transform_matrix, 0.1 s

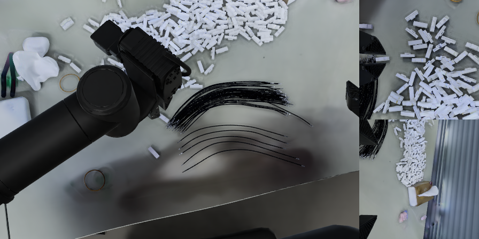R 375 -338 213, 79 19 -58, 25 -97 2, 108. L 413 34 52, 0 0 -100, 63 -77 1, 16. Camera 151 29 842, 28 -4 -96, -15 -99 0
right matrix: 0.560 0.253 0.789 0.375 0.162 -0.967 0.195 -0.338 0.812 0.019 -0.583 0.213; gripper: 0.108
left matrix: 0.774 0.633 0.005 0.413 0.633 -0.774 -0.005 0.034 0.001 0.007 -1.000 0.052; gripper: 0.016

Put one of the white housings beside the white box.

left matrix: 0.775 0.632 0.004 0.420 0.632 -0.775 -0.003 0.044 0.001 0.005 -1.000 0.039; gripper: 0.015
